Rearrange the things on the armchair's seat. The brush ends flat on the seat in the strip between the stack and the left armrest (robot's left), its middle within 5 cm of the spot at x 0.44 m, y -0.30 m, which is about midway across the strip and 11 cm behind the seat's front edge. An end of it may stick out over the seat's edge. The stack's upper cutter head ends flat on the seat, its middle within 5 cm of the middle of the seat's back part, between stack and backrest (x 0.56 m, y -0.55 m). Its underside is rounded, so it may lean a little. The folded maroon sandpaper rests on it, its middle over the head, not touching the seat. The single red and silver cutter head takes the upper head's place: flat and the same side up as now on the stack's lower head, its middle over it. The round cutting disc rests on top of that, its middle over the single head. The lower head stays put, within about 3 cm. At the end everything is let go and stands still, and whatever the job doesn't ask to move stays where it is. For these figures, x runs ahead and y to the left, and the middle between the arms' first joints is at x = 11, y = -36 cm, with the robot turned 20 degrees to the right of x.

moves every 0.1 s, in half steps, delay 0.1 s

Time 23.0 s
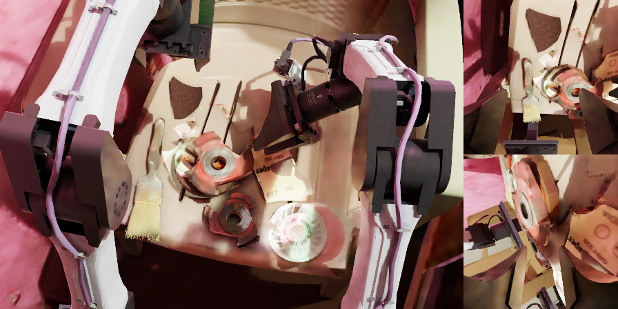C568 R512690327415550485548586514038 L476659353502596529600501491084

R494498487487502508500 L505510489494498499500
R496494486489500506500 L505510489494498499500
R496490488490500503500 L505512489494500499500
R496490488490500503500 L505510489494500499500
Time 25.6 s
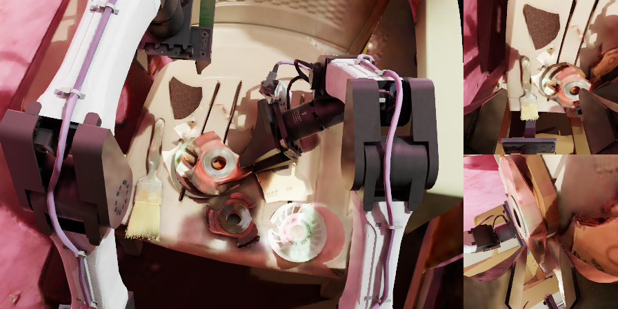C568 R506696321414546480546589505038 L477660352502596527600500491084

R479484509508502503500
R479484507508502501500
R479482507508502501500
R481480509508502501500
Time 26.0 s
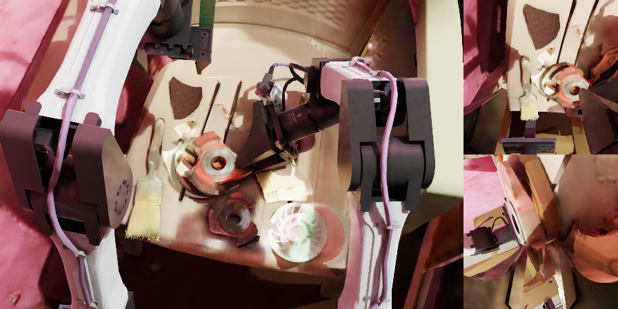C568 R504697321413546480546589504038 L477660352502596527600500491084

R486478512510502501462
R490478512510502501462
R496490513514500496481
R499498508511498494483
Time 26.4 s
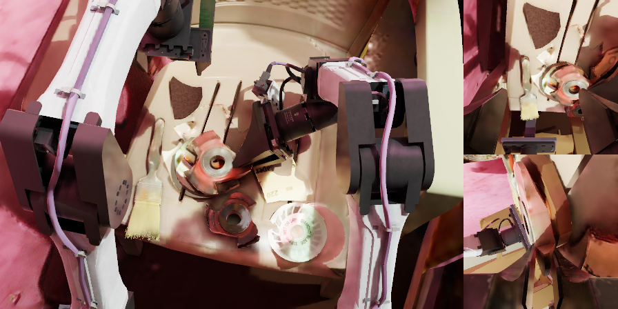C568 R502694321412543481543590503018 L477661351502596526600500491084

R499498508511498494483
R499498510511498494483
R499498510511498494490
R499498510511498494490
R499498510511498494490
R499498510511498494490
R499498508509498495490
R501498508509498495490
R501498506507500495490
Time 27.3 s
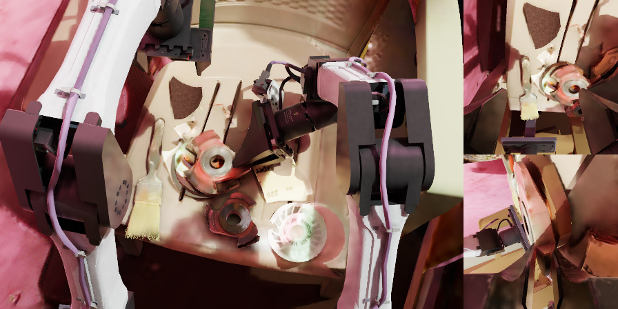C568 R502694322412543482543590505018 L477661351502596526600500491084

R501498506505500495490
R501498506505500495490
R503498506505498495490
R503498506505498495490
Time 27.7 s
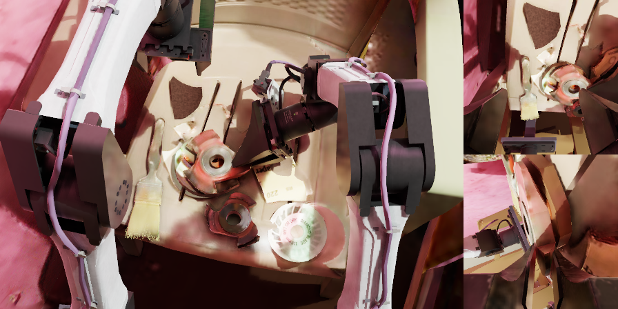C568 R502694322412544482544590505018 L477661351502596526600500491084

R503498506505498495490
R501498506505498495490
R503498506505498495490
R503498506505498495490
R501498506505498495490
R503498506505498495490
R503498506505498495490
R503498506505498495490
R503498506505498495490
R503498506505498495490
R501498506505498495490
R501498506505498495490
R503498506
R503498506
R503500504
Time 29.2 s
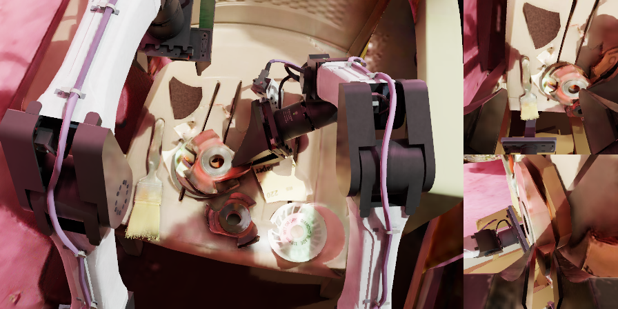C568 R502694322412545482544590506018 L477661351502596526600500491084

R503498506
R501464504
R499428504
R496396503
R494368501
R489344493490506512490
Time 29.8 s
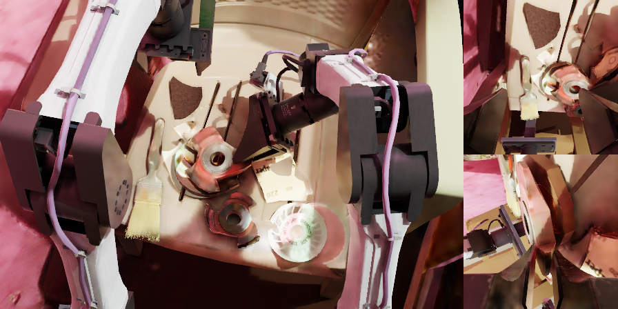C568 R503691324418555483553583516017 L477661351502596526600500491084

R482358486483508521490
R473342480480510527490
R468328476476510530490
R469344478476510532490
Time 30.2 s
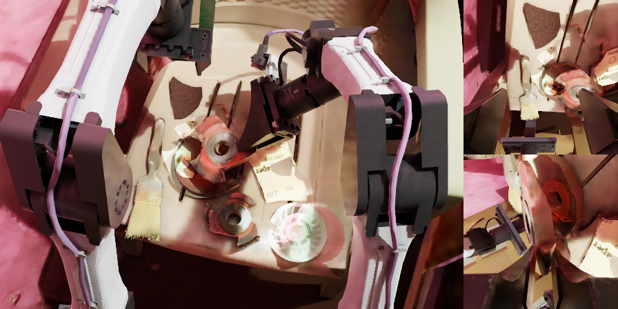C568 R505683325421560484557580518017 L477661351502596526600500491084

R466328477478510533490
R468352474478510533490
R468370472477510534490
R470390472478510533490
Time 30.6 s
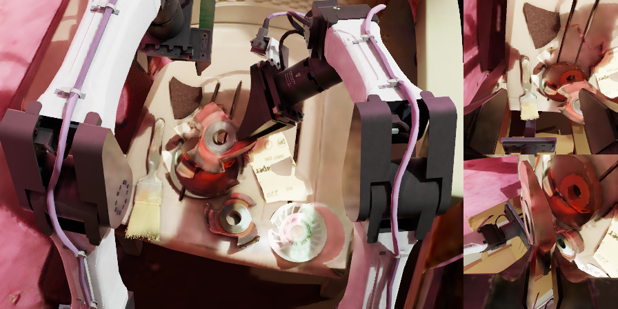C568 R504673326422560484557580518017 L477661351502596526600500491084

R470398474478510533490
R471400478480512533490
R469402478480512533490
R469402480482510533490
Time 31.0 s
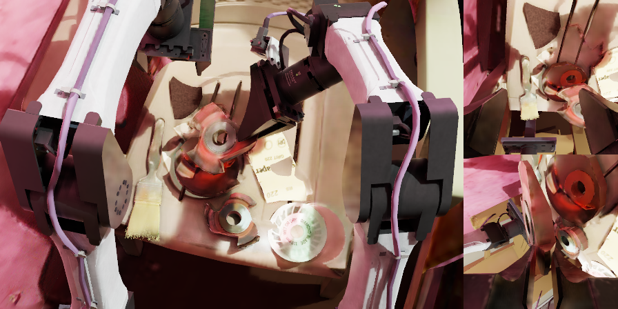C568 R504672325422560483558580517017 L477661351502596526600500491084

R469402480483510535490
R475406495485526534490
R483408510485542534490
R490412526489554536490
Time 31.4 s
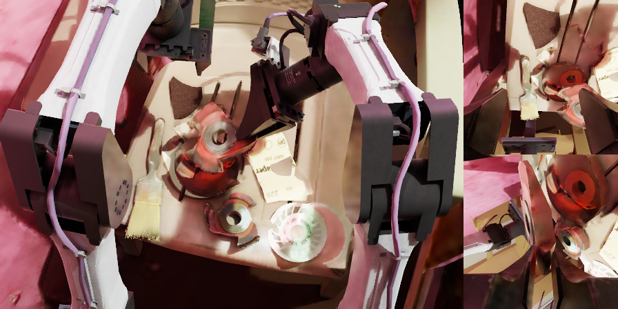C568 R504672325422560486559580512017 L477661351502596526600500491084

R494416541493560537490
R498420555497562539490
R497424561501560538490
R497424563505556538490
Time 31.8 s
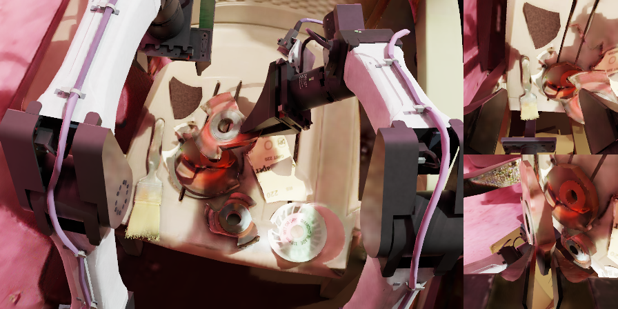C568 R507672329421561506561579494017 L477661351502596526600500491084

R497422567509554535490
R500420571515552534490
R502418572521550531490
R504416574525548531490
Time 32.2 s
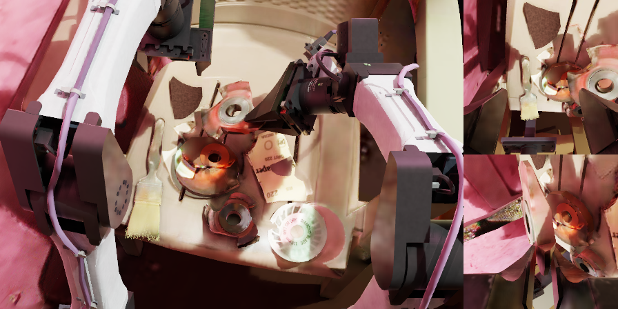C568 R509674335426562528555578471017 L477661351502596526600500491084

R507414578528546528490
R510410581532544526490
R512408585535544521490
R512404587539546519490
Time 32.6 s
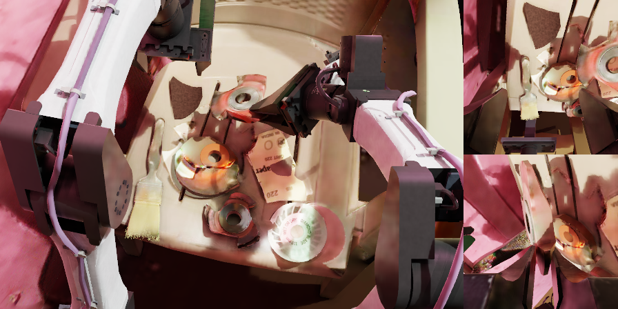C568 R512678340437563545545577454017 L477661351502596526600500491084

R511400589541546516490
R511396593545546516490
R508392596546544514490
R508388598550544513490
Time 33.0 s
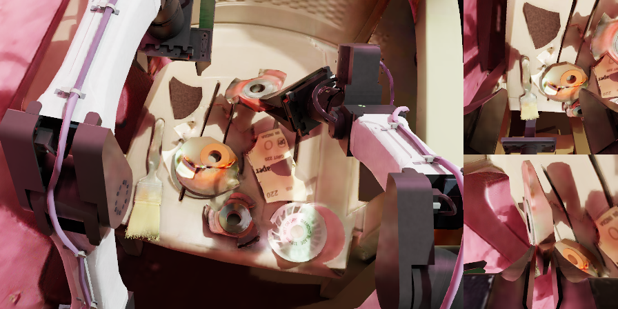C568 R517682347456567560532574440017 L477661351502596526600500491084

R502380587550530513490
R499376577553518515490
R493372568553506515490
R497374577554516512490
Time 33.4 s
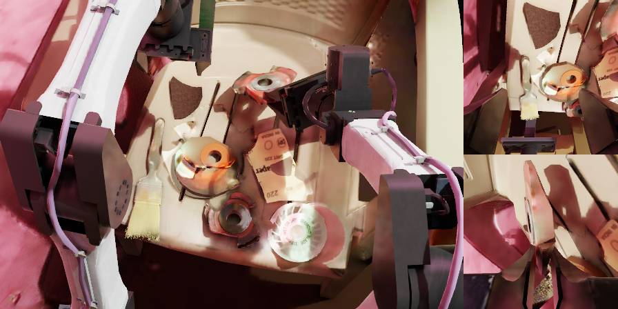C568 R520683350467569565525572436017 L477661351502596526600500491084

R492374574554512512490
R490374570554508512490
R489372566554500512490
R495376576554514510490
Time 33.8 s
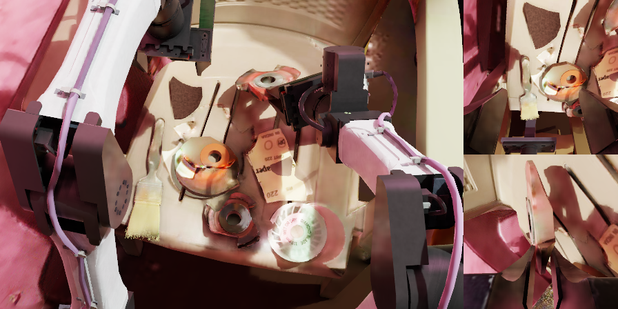C568 R520683351472569567522572434017 L477661351502596526600500491084

R498380585556528508490
R498380583556526508490
R497376577556516512490
R498374573554508512490
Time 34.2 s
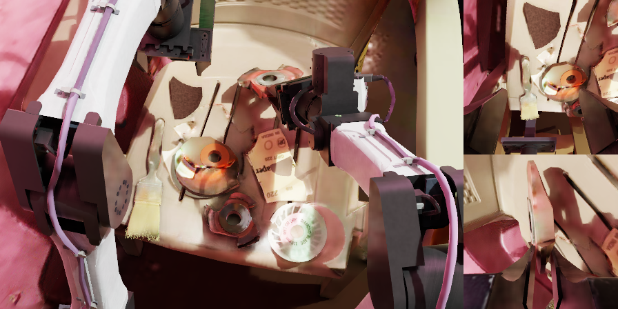C568 R521684353482570569518572433017 L477661351502596526600500491084

R496372573554504512490
R494372572554502512490
R492372570555500514490
R492372570555500514490
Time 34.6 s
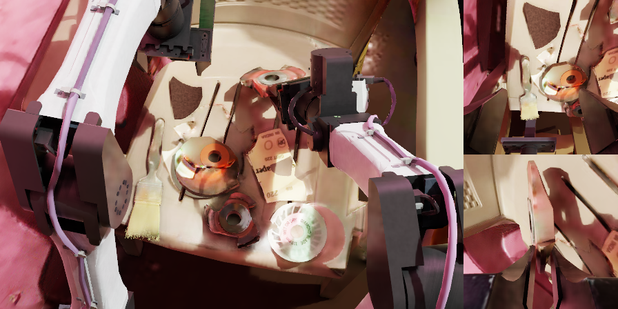C568 R521685353483570570517572432017 L477661351502596526600500491084

R490372570555500514490
R492372570554500512490
R492372570554500512490
R492372570554500512490
R490372570554500512490
R490372570554498512490
R500500500500500500490
hold
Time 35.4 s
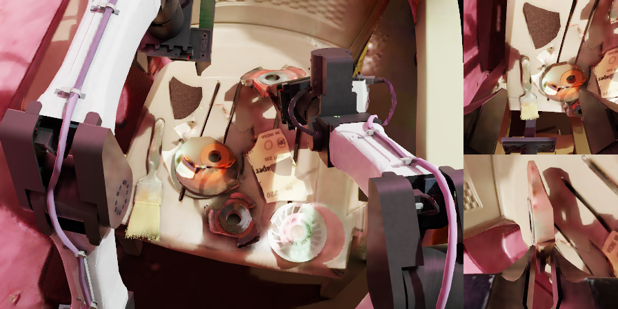C568 R522685353484570569516571432017 L477661351502596526600500491084

R499494504
R495472523515498504490
R493460535521498505490
R493460535519498505490
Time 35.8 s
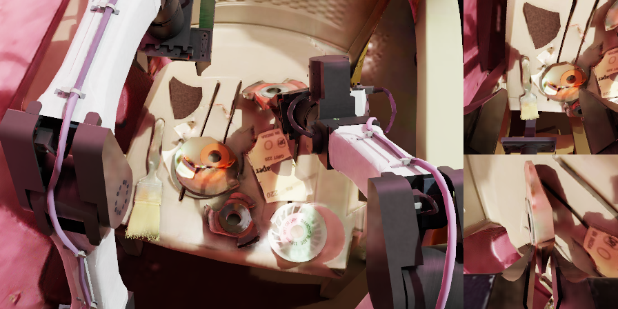C568 R522689349486575564517566427017 L477661351502596526600500491084

R491432554536500509490
R490402574550502513490
R487378595567504515490
R487378593565504515490
R488380589561502514490
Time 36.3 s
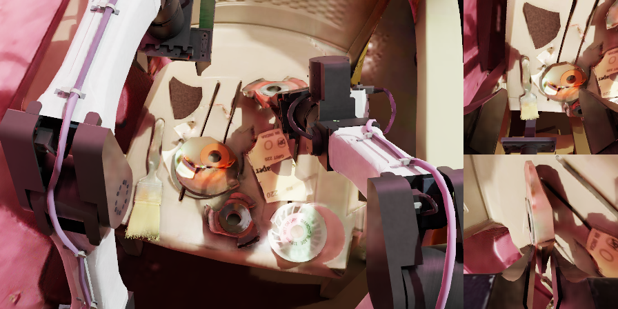C568 R522687351486572568516570430017 L477661351502596526600500491084

R486364597569504516490
R486374589563502515490
R488380583559502516490
R482378600557500514490
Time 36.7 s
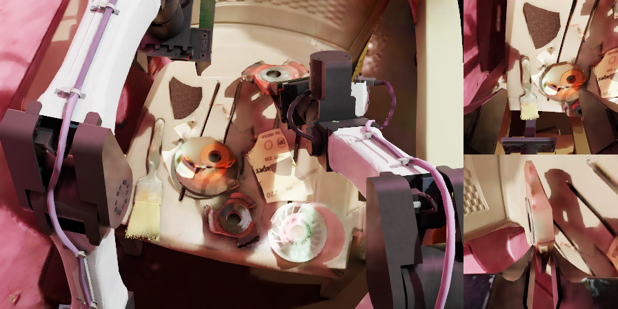C568 R522684355485566574514575435017 L477661351502596526600500491084

R483386591552500513490
R478376614554500512490
R479364610558500512490
R481354606561500514490
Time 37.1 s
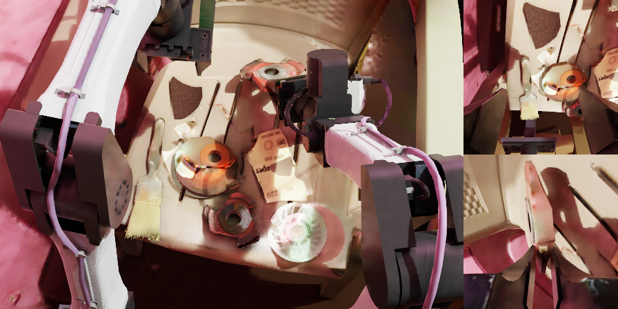C568 R520686359485566574513575436017 L477661351502596526600500491084

R486356589559500514490
R489364580554500512490
R489366578554500512490
R489368578554500512490
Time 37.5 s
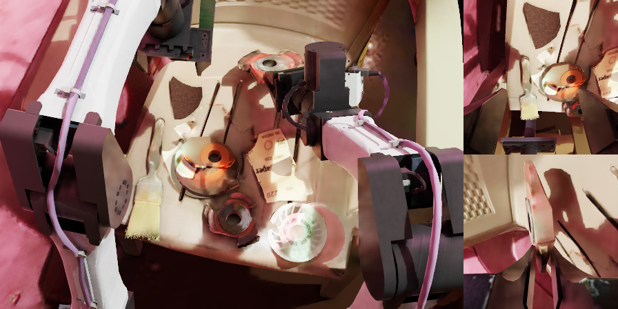C568 R520685360485564575513577437017 L477661351502596526600500491084

R489366578554500512490
R489366578554500512490
R489368578554500512490
R489368578554500512490
R489368578554500512490
R489368578554500512490
R489368578554500512490
R500500500500500500490
R500500500500500500490
R501512492
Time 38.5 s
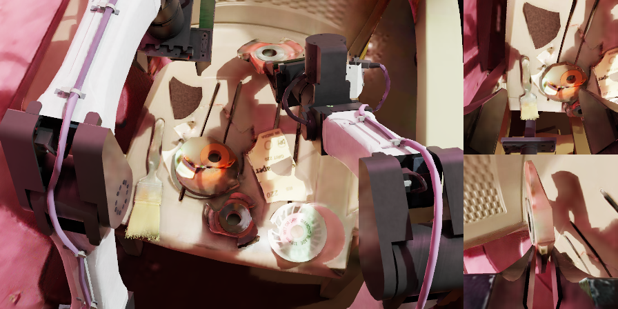C568 R520682362484563576512578438017 L477661351502596526600500491084

hold
R499490508510500501490
R498484512512500500490
R498482514514500500490
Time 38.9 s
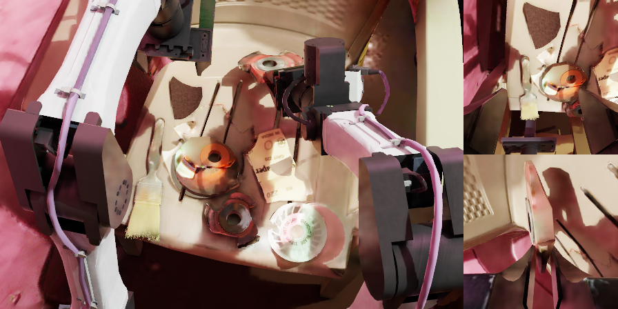C568 R520684360485567573512574434017 L477661351502596526600500491084

R498482514514500502490
R496468527527500502490
R491452540539500503490
R491470538545500504490
R490490532547500505490
R492512515543500506490
R495522505537502505490
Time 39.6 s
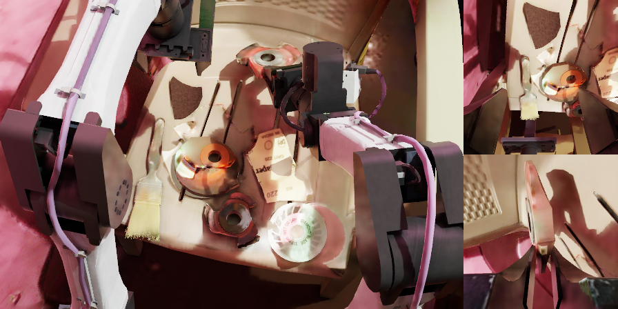C568 R519686363484560579511580441017 L477661351502596526600500491084

R498514500535502503490
R498498500535502503490
R501506494529502504490
R502512488523502503490
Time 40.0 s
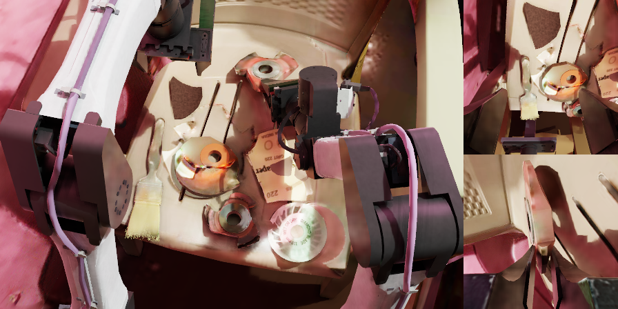C568 R519693361483554582511584447016 L477661351502596526600500491084

R504514485518502501490
R503516481514502502490
R505520479510502501490
R505524477508502501490
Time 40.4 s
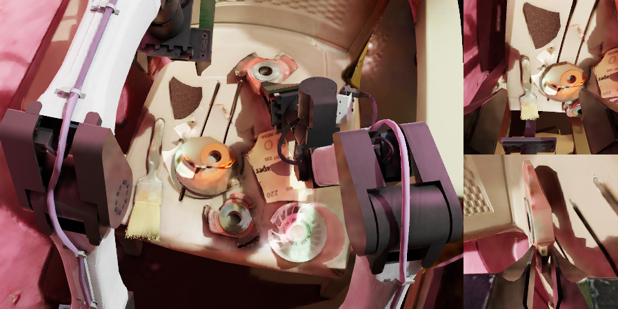C568 R519694360483548586510587453016 L477661351502596526600500491084

R505526475
R507528475
R507532475
R505534475
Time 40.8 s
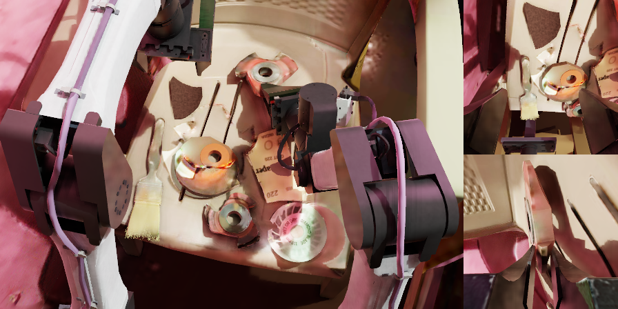C568 R519695360483546587509589455016 L477661351502596526600500491084

R505534475
R505532475
R507532475
R507530475
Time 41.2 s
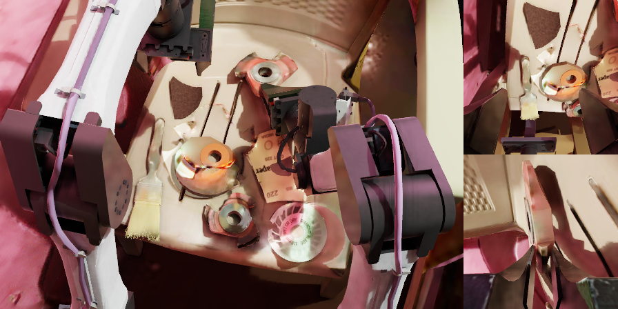C568 R518695360482545588509589456016 L477661351502596526600500491084

R507530475
R507532475
R507532475
R507530475
R507530475
R507530475
R507530475
R507530475
R507528477
R505524481
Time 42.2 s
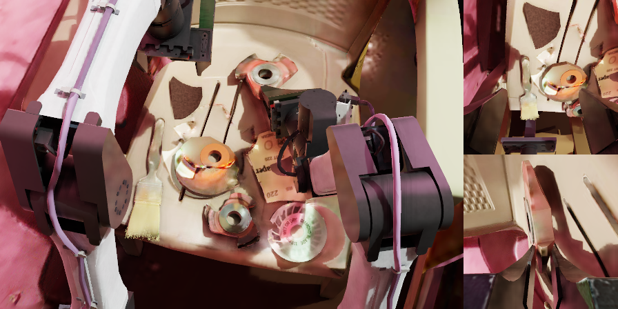C568 R519696359482544588509590457017 L477661351502596526600500491084

R504520487493502497490
R505518491493502497490
R505518493493500497490
R505516493493500497490
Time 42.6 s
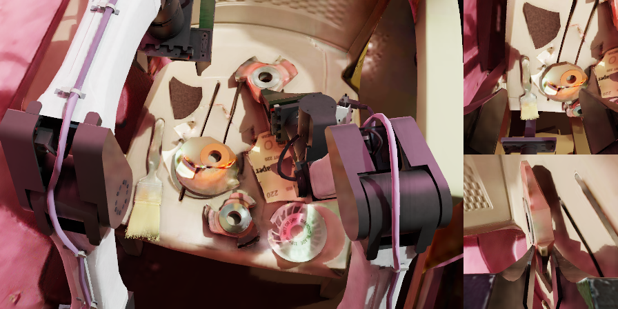C568 R519697358482544588509590457016 L477661351502596526600500491084

R505516493493500497490
R505518493493500497490
R505518493493500497490
R505516493493500497490
R505518493493500497490
R505516493493500497490
R505518493493500497490
R505524491487500496490
R507530489483500496490
R506534487481500495490
R506540487475500493490
R506546485471500494490
R508550483467500493490
R508548483469502492514
R508544483471502494514
R510540482475502493512
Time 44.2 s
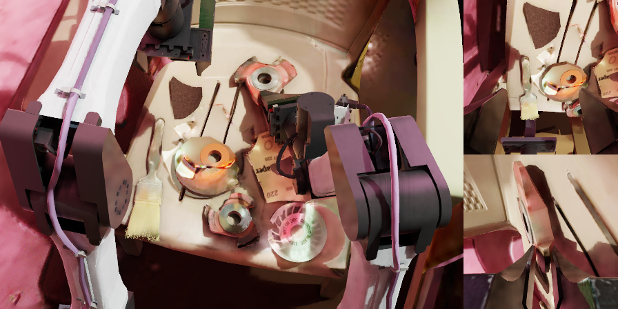C568 R518700357483549585509587452029 L477661351502596526600500491084

R508526489481500495500
R510530484481500493500
R508530485481500493500
R508530483481500493500
R508530483481500493500
R510530484481500493500
R510530484481500493500
R510530484481500493500
R508530485481500493500
R508532483481500493500
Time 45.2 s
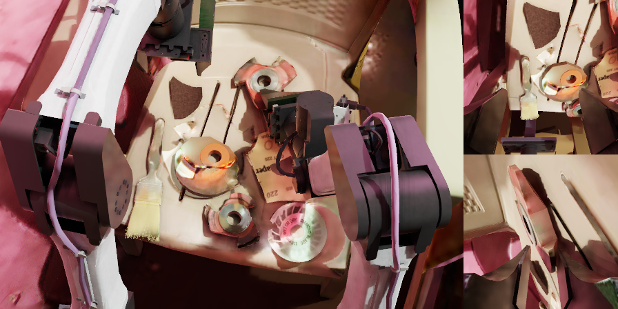C568 R518699358483549586509587452029 L477661351502596526600500491084

R508530483481500493500
R508530483481500495500
R508530483481500495500
R508530483481500495500
R508530483481500495500
R506530483481500493500
R506530483481498493500
R506530483481500493500
R508530483481500495500
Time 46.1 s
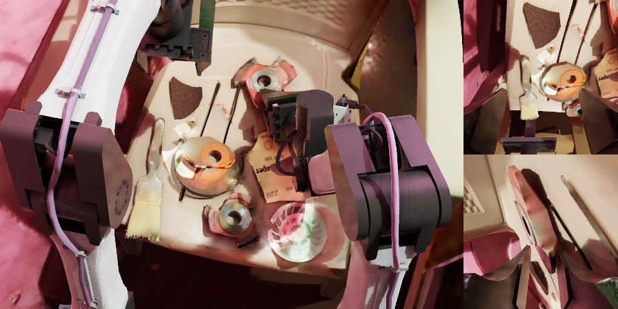C568 R518699358483549585509587452029 L477661351502596526600500491084

R507530481481500495500
R510530482481500495500
R507530481481500495500
R505528481483500494500
R505530481481498495500
R505530481481498495500
R507530481483500494500
R505530481481498495500
R505530481481498495500
R512518454481500495500
R516504427481500495500
R518482413480496487500
R516466417479494479500
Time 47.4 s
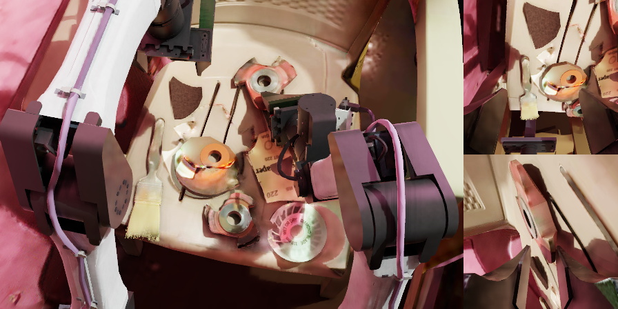C568 R519697354483549585509587451029 L477661351502596526600500491084

R514482439479494479500
R513488448473492469500
R514508443462490461500
R512506446460490457500
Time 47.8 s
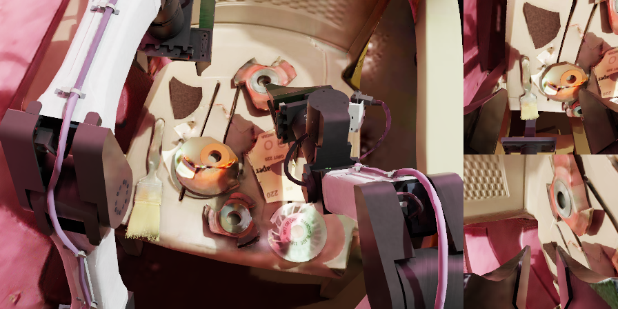C568 R520682350485549586516587454029 L477661351502596526600500491084

R510480454465488454500
R509476452465486452500
R513490448461488453500
R516488443461488451500
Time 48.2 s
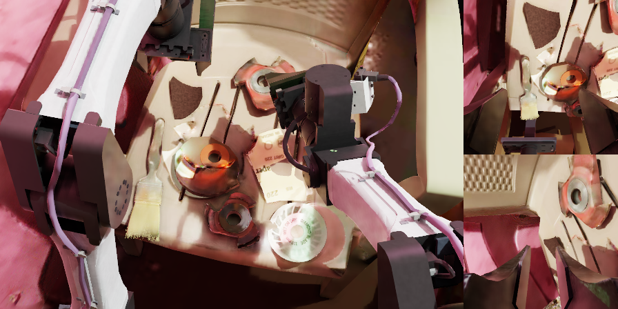C568 R520670350488551585530584454029 L477661351502596526600500491084

R518486439460488449500
R520490439461488451500
R527482436462486449500
R537480430462486447500
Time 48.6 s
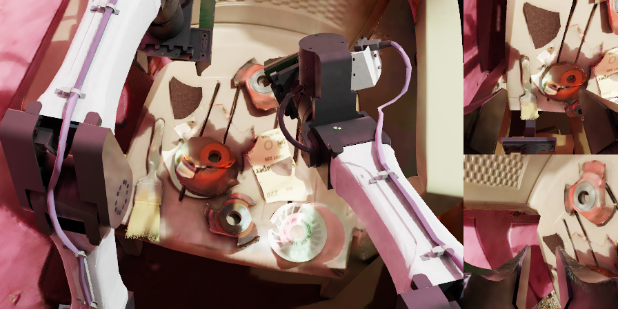C568 R519657349494556583547574453029 L477661351502596526600500491084

R537492430463488451500
R540490424463482451500
R545492417460476449500
R550490414458468449500 L502524516501498506500
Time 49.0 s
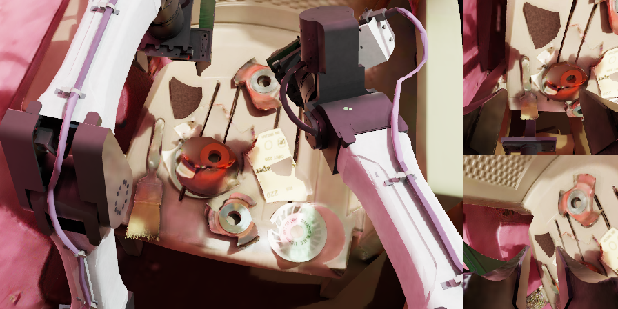C568 R522649347499560580560564452029 L477661351502596526600500491084

R554488413461464451500 L504550530501494510500
R547506419462470461500 L502552530499494510500
R544514413460466463500 L502568540502492514500
R542514409459460465500 L503572548506490517500
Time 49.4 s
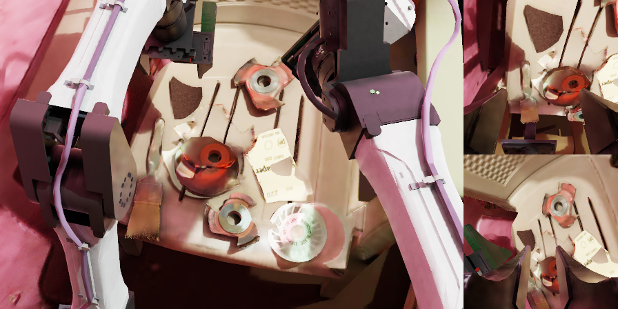C568 R528641343502564577576549457029 L477666353500597524600502492084

R535510418464466471500 L502556544508490515500
R538502414464462471500 L502562544508490513500
R543502405461458469500 L502568542508490513500
R552496398461452465500 L501576538508492511500
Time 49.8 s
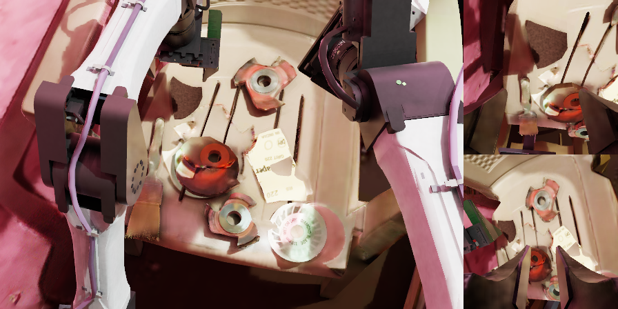C568 R534637338501570572587534465029 L477677358493597524600508495084

R555494393458450463500 L503584532507494507500
R547498392459450465500 L502578528507496505500
R538502396459452469500 L502564528509496505500
R530512401460458475500 L502552530510496503500
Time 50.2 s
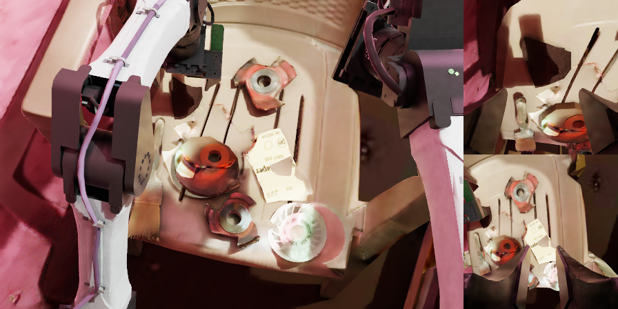C568 R543632332502573568595519477029 L478688360491597522599510495084

R516520413463466483500 L501536524510496503500
R511520420464470487500 L501522520508496503500
R509518424466474489500 L498514516507496503500
R512514428468476490500 L498510514507496503500
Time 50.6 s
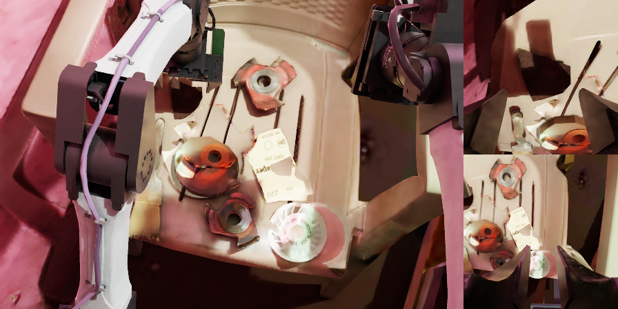C568 R547630328502577564599508488029 L478692361491597524599510496084

R510518430469478492500 L497512510505496503500
R507520432469480492500 L497512510505496505500
R505520435469480494500 L497512508503496506500
R505520435469480494500 L497512507503496504500
